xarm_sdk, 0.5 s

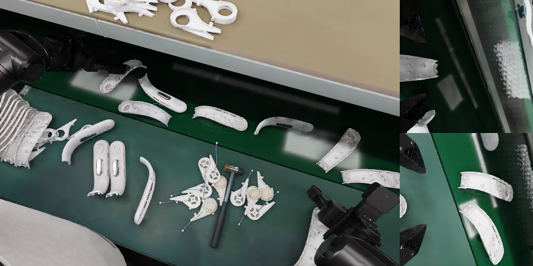R 372 -535 39, 57 -16 -81, -33 -94 -4, 85. L 622 258 73, 66 -38 -64, -50 -87 -1, 85. Camera 146 -204 759, 38 13 -91, 33 -95 0
right.set_servo_cartesian([372.1, -535.2, 39.4, -176.8, -36.2, -20.9])
right.set_gripper_position(782)
left.set_servo_cartesian([621.9, 258.3, 73.2, -179.5, -49.9, -30.3])
left.set_gripper_position(780)

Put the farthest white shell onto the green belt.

right.set_servo_cartesian([237.8, -515.0, 69.7, -179.9, -30.4, -12.0])
left.set_servo_cartesian([621.8, 258.2, 73.1, -179.6, -50.0, -30.3])
left.set_gripper_position(785)
